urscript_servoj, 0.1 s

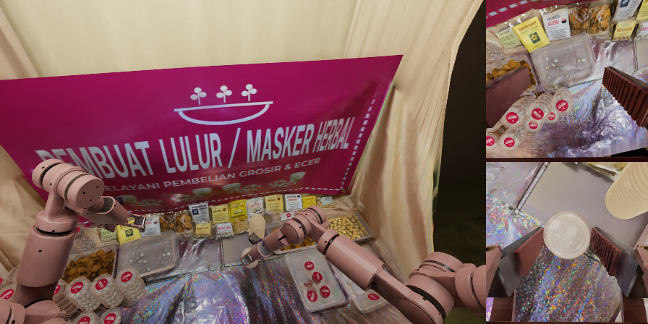R joints -60 104 71 -54 9 57 -6, 487 -25 54, 32 29 -90, 66 -75 0, 56. L joints -106 -107 107 -125 15 124 -24, 463 344 238, 31 -1 -95, 0 -100 1, 81. Torso joints 216. Base. Camera 57 1 833, 77 0 -63, 1 -100 0
servoj([-1.0448, 1.8073, 1.2400, -0.9495, 0.1524, 0.9877, -0.1129]) # right
rq_move(80) # right
servoj([-1.8578, -1.8664, 1.8731, -2.1733, 0.2686, 2.1680, -0.4149]) # left
rq_move(0) # left
set_torso([0.216])
set_base([0.000, 0.000, 0.0000])

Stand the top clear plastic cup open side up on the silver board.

servoj([-1.0513, 1.7978, 1.2339, -1.0254, 0.1630, 1.0551, -0.1076]) # right
rq_move(91) # right
set_base([0.000, 0.000, 0.0007])
